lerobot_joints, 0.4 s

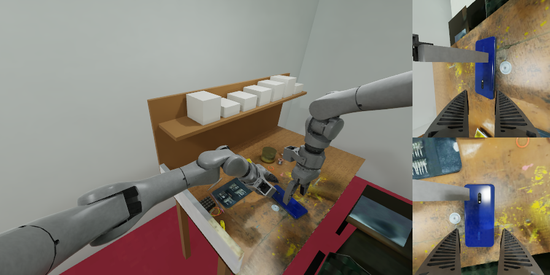R joints 64 -40 -144 -77 107 -59 11, 526 -340 56, 0 0 -100, 45 -89 0, 91. L joints 0 12 69 -79 39 -3 -45, 573 -255 61, 33 -64 -69, -33 61 -72, 61. Base. Camera 46 27 618, 87 0 -50, 0 -100 0
{"right_j1.pos": 64.1, "right_j2.pos": -39.9, "right_j3.pos": -143.6, "right_j4.pos": -77.0, "right_j5.pos": 106.7, "right_j6.pos": -59.5, "right_j7.pos": 11.4, "right_grip.pos": 76, "left_j1.pos": 0.0, "left_j2.pos": 12.3, "left_j3.pos": 69.1, "left_j4.pos": -79.3, "left_j5.pos": 39.4, "left_j6.pos": -3.0, "left_j7.pos": -45.3, "left_grip.pos": 50, "forward.pos": 0.0, "left.pos": 0.0, "turn_left.pos": 0.0}

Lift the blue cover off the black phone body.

{"right_j1.pos": 64.9, "right_j2.pos": -38.9, "right_j3.pos": -145.6, "right_j4.pos": -77.0, "right_j5.pos": 107.7, "right_j6.pos": -58.3, "right_j7.pos": 11.9, "right_grip.pos": 77, "left_j1.pos": -0.4, "left_j2.pos": 11.6, "left_j3.pos": 69.5, "left_j4.pos": -78.2, "left_j5.pos": 39.6, "left_j6.pos": -3.5, "left_j7.pos": -45.0, "left_grip.pos": 51, "forward.pos": 0.0, "left.pos": 0.0, "turn_left.pos": 0.0}
